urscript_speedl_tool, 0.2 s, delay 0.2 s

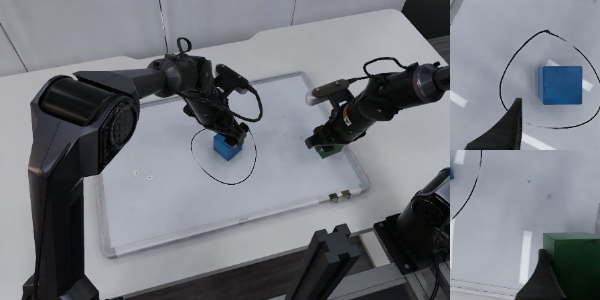R 228 677 513, -14 94 30, 90 0 43, 50. L -8 666 533, 23 95 21, 72 -2 -69, 97. Camera 774, 0 81 58, 100 0 0

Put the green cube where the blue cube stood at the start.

speedl(in_tool([-0.028, -0.002, 0.083, 0.00, 0.00, 0.00]), a=5) # right
rq_move(166) # right
speedl(in_tool([0.000, -0.002, 0.101, 0.00, 0.00, 0.00]), a=5) # left
rq_move(50) # left
